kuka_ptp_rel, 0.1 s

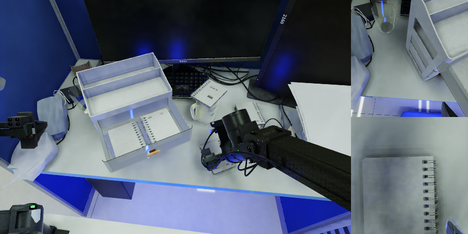R joints 27 79 43 -28 1 1, 276 -170 49, 37 17 -91, 43 -90 1, 87. L joints -61 44 78 -94 -42 -56, 157 275 295, 72 0 -70, 8 -99 9, 88. Camera -37 -57 616, 62 7 -78, 12 -99 0

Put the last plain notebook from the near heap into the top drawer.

R: PTP_REL {A1 -0.01, A2 0.16, A3 -0.04, A4 0.25, A5 -0.03, A6 -0.04}
R: GRIP(88.6)
L: GRIP(88.6)
